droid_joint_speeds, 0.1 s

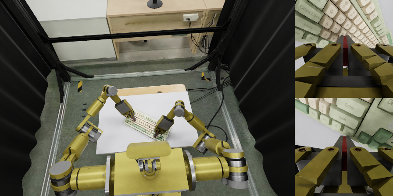R joints -65 93 -138 104 52 -104 -100, 310 -60 54, -29 48 -83, -27 -87 -41, 0. L joints -140 -94 134 -59 -64 96 -51, 457 95 66, -32 -46 -83, 17 -89 42, 0. Camera -102 0 1312, 51 -2 -86, -7 -100 -2

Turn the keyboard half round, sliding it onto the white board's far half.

[0.23, 0.10, -0.05, -0.05, 0.02, -0.21, 0.31, 1.00, 0.10, -0.06, 0.41, -0.70, 0.15, 0.21, -0.20, 1.00]
